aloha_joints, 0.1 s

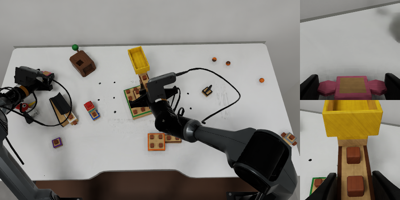R joints 52 111 -63 67 -31 -49, 395 12 158, 85 28 -45, 31 -95 0, 31. L joints 33 138 -83 76 -47 -42, 536 453 35, 84 -31 -45, -34 -94 0, 63. Camera -1 4 850, 44 0 -90, -2 -100 -1
[0.578, 2.413, -1.446, 1.330, -0.824, -0.733, 0.63, 0.901, 1.931, -1.099, 1.165, -0.545, -0.850, 0.31]

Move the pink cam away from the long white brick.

[0.577, 2.422, -1.444, 1.315, -0.822, -0.713, 0.22, 0.899, 1.935, -1.100, 1.158, -0.544, -0.843, 0.00]
